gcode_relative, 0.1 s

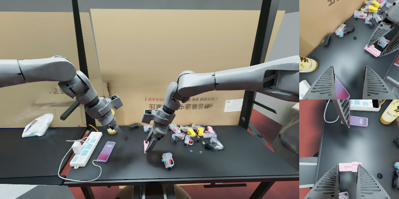R 213 35 78, -1 37 -93, 100 2 0, 53. L 244 176 138, 26 -32 -91, -76 -65 1, 92. Base. Camera -243 26 589, 89 0 -46, 1 -100 1

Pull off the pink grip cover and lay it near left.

T1 G91 G1 X0.3 Y0.6 Z0.7 A0.0 B0.0 C0.0 S11.8
T2 G91 G1 X0.0 Y0.0 Z0.0 A0.0 B0.0 C0.0 S91.8
